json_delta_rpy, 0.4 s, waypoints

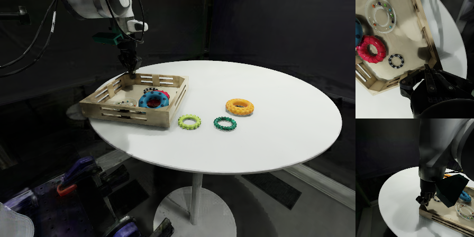R 506 369 47, 2 0 -100, -17 99 0, 1. Camera 167 -317 291, 55 64 -53, 75 -66 -2

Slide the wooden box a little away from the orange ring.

{"arm": {"position": {"x": 8.6, "y": 27.3, "z": -6.3}, "rotation": {"roll": -0.2, "pitch": 1.1, "yaw": 0.1}, "grip": 0.00}}
